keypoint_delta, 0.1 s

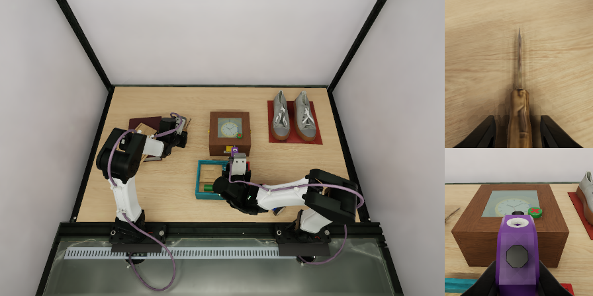R 53 819 425, -2 25 97, 100 1 2, 24. L -180 941 623, 23 67 71, 95 0 -31, 38. Camera 961, 1 86 50, 100 -1 0

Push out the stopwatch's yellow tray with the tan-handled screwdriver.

R512502497512502500463505500 L496479487505500497496500500
